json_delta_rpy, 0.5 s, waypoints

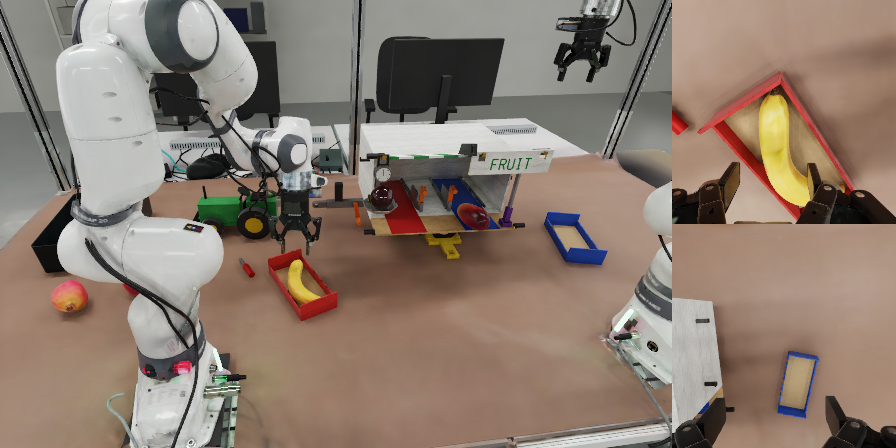R 577 -588 468, -5 3 -100, -6 -100 -3, 84. L 322 280 95, -25 4 -97, -16 -99 0, 60. Camera -546 287 723, 84 -11 -53, -13 -99 1

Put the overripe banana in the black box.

{"left": {"position": {"x": -20.1, "y": 4.3, "z": -69.8}, "rotation": {"roll": 0.5, "pitch": 0.2, "yaw": -0.2}, "grip": 0.72}}
